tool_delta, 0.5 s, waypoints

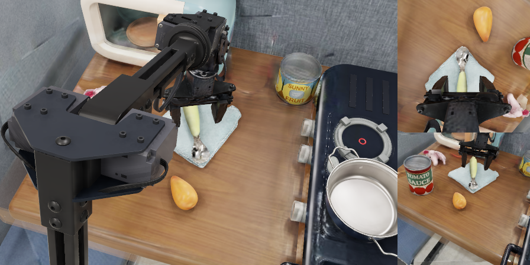R -3 514 389, -9 100 -4, -97 -10 -21, 52. Camera 576, 0 82 57, 100 0 0

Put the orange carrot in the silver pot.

R592537490507501477502
